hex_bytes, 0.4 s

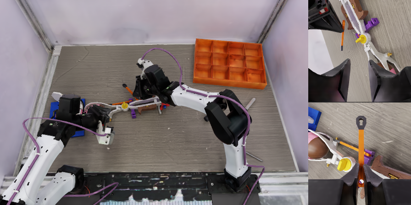R -96 863 535, -66 57 49, 74 43 52, 8. L -192 797 398, 69 61 39, -29 73 -62, 29. Camera 962, -1 87 49, 100 2 0

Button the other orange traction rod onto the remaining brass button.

6D75C37069446EF8A9FFF800800800800800800A98
